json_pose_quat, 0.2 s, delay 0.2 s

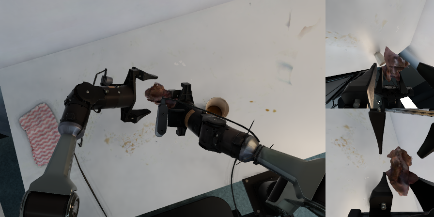R 328 -80 155, 63 22 -74, 77 -32 56, 51. L 365 -23 164, 5 -76 -65, 72 -42 54, 96. Camera 108 12 1010, 24 -7 -97, -28 -96 0
{"right": {"position": [0.328, -0.080, 0.155], "rotation": [0.115, 0.737, 0.572, 0.340], "gripper": 0.051}, "left": {"position": [0.365, -0.023, 0.164], "rotation": [0.392, 0.831, 0.368, -0.145], "gripper": 0.096}}

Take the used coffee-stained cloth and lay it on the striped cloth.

{"right": {"rotation": [0.116, 0.738, 0.572, 0.339], "gripper": 0.010}, "left": {"position": [0.370, -0.041, 0.151], "rotation": [0.397, 0.828, 0.373, -0.133]}}
